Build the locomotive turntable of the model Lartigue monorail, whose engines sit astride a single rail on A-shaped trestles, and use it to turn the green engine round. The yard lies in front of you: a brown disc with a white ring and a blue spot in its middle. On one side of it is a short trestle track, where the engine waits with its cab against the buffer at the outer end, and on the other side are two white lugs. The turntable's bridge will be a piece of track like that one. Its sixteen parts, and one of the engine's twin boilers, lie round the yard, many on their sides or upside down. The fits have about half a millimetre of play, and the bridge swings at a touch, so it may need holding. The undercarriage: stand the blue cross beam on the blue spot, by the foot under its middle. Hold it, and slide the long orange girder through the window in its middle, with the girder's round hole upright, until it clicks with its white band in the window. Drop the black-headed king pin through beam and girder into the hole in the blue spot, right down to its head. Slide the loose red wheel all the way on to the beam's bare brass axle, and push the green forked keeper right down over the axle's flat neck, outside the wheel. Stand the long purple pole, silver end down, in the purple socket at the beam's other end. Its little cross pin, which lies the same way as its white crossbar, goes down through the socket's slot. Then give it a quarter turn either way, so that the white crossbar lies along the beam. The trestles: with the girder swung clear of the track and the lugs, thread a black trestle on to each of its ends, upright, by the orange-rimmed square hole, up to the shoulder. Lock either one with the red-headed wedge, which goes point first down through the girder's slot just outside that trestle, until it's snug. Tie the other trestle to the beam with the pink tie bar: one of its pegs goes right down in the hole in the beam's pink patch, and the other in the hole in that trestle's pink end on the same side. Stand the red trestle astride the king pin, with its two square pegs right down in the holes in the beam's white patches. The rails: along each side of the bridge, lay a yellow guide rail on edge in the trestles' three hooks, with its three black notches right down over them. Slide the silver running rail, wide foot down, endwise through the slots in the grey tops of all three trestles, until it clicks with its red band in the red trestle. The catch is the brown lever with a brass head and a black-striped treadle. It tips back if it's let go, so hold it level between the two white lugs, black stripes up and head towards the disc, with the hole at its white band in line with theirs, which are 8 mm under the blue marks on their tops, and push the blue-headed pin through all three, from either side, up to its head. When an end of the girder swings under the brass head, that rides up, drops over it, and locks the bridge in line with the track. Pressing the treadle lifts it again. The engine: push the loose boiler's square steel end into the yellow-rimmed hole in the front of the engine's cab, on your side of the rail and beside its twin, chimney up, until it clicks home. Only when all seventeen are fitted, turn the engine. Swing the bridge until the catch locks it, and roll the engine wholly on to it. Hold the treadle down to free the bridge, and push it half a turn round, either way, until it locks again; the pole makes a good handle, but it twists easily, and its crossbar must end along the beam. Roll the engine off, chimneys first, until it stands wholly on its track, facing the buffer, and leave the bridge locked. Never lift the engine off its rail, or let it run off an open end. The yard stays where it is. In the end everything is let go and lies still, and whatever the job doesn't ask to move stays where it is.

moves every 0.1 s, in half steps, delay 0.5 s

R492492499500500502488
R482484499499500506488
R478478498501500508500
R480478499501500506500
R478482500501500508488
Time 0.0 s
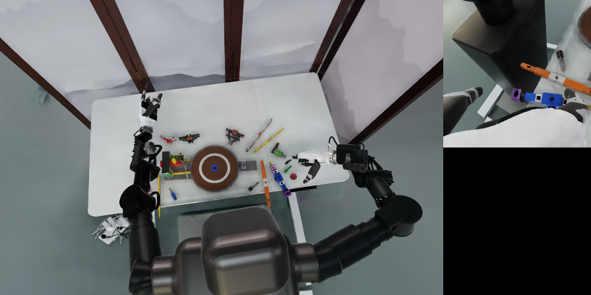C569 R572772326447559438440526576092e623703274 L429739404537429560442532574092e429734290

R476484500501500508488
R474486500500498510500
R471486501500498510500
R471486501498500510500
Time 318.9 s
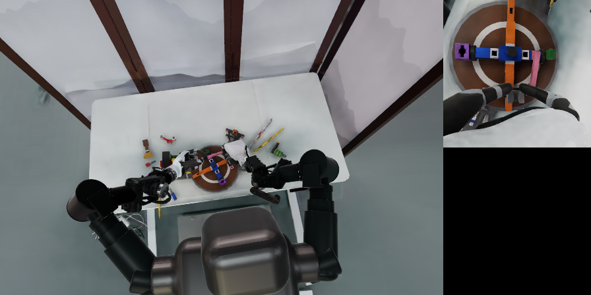C569 R501782348456590497454481587008e573701310 L482758341594494533475552581025e408688282

R522512477499496506500
R520512477499496506500e549532484
R519510485e547536483
R519530493497500504500
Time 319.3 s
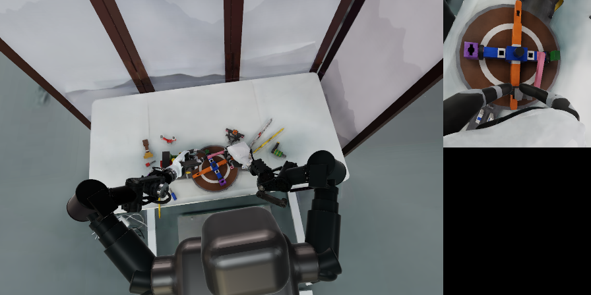C569 R504781345453588497453477585008e579703309 L482758341594494533475552581025e408688282

R506532501499496506500
R505536505501496506500
R496528510e517552484
R488526510e512552486
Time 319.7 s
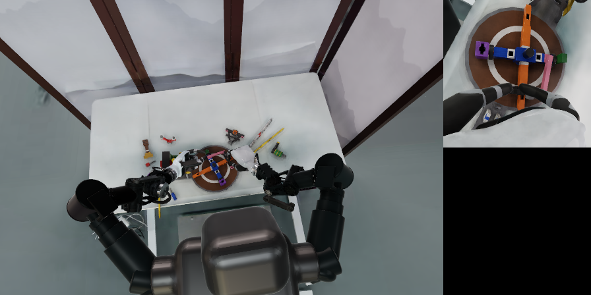C569 R507782341449586497451474583008e586706307 L482758341594494533475552581025e408688282

R502526512
R498514512
R491504519
R489504520e499524494
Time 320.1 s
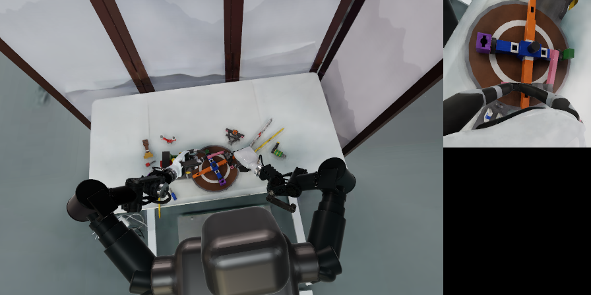C569 R508786343446584497450471581008e589713305 L482758341594494533475552581025e408688282

R490504511e506526491
R497516506
R490510515
R488510514
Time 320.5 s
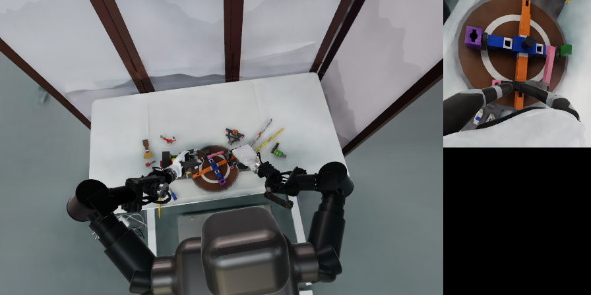C569 R507789346446584497450472582008e590719304 L482758341594494533475552581025e408688282

R484510512
R482510511e486518500
R480508509e486520498
R489510502
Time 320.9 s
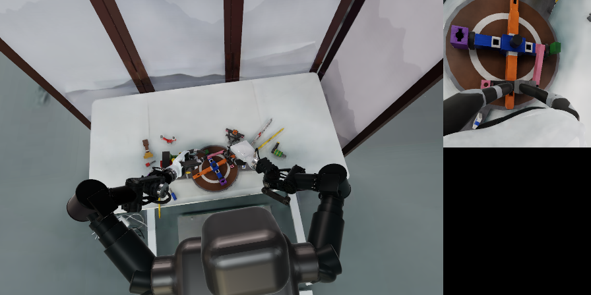C569 R505788351445584497451471582007e590722303 L482758341594494533475552581025e408688282

R488508500
R485508504
R483508503
R484508501
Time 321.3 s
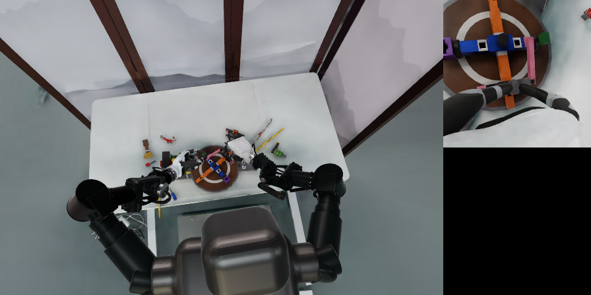C569 R502788355446584497451471582007e587723304 L482758341594494533475552581025e408688282

R484506497
R485506495
R483508495
R483508495
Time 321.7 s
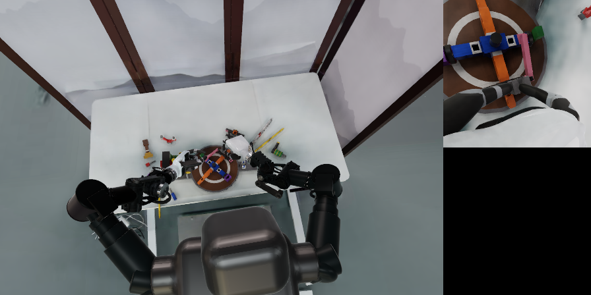C569 R500789357446584497451471582007e585725304 L482758341594494533475552581025e408688282

R483508491
R484508489
R482508489
R484508489
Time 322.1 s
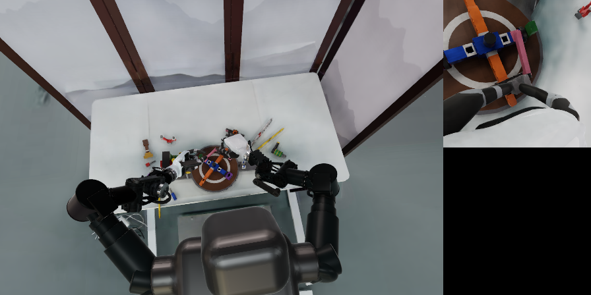C569 R499789359446584498451471582007e583725304 L482758341594494533475552581025e408688282

R484508487
R486508488
R484508489
R485508492
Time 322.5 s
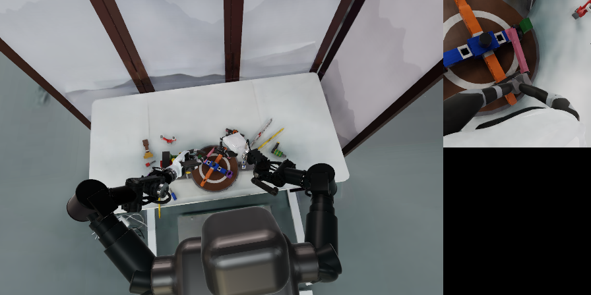C569 R497789360446584498452470582007e582725305 L482758341594494533475552581025e408688282

R487508490
R487508490
R485508490
R485508490
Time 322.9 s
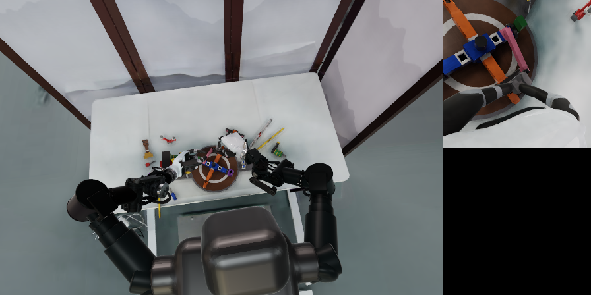C569 R496789360446584498451470582007e580726305 L482758341594494533475552581025e408688282

R488510488
R490510488
R492508489
R494508487
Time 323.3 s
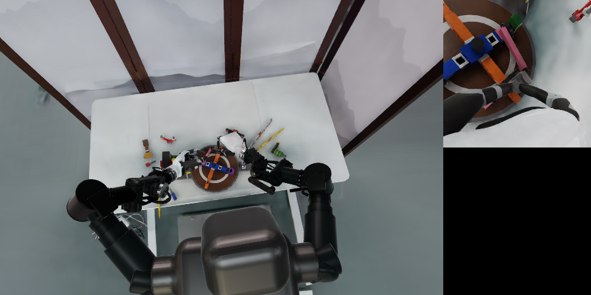C569 R494788360446584498451471582007e579726305 L482758341594494533475552581025e408688282

R494510487
R494510487
R494508489
R496508489
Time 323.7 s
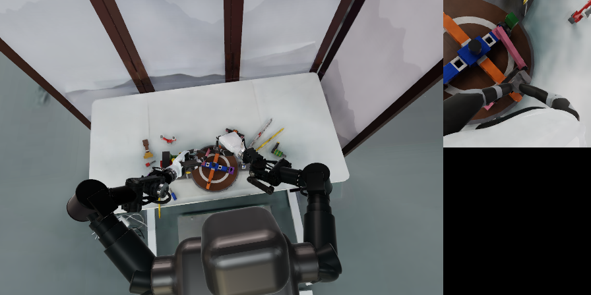C569 R493788361446584498451470582007e578726305 L482758341594494533475552581025e408688282

R496508489
R496508489
R496508489
R496508489
R496508489
R503500492
R511492498498500500500
R514486502502500500500
R520482503
R524480500
R527480496
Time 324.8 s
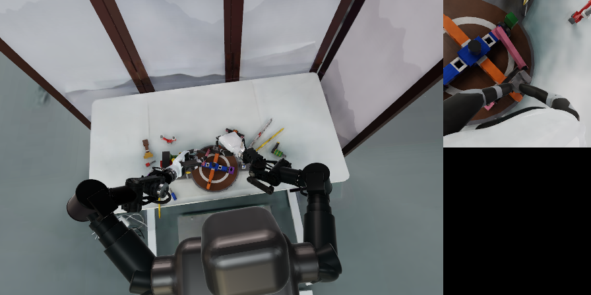C569 R493788360446584498451471582007e578726305 L482758341594494533475552581025e408688282

R527482496
R519496493502498500500
R512510490500496500500
R508518485500494502500
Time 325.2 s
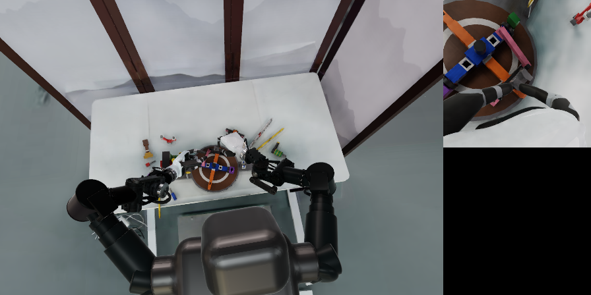C569 R496786359446584497450471582007e581724305 L482758341594494533475552581025e408688282

R508516487
R504518499
R499516506
R495516507
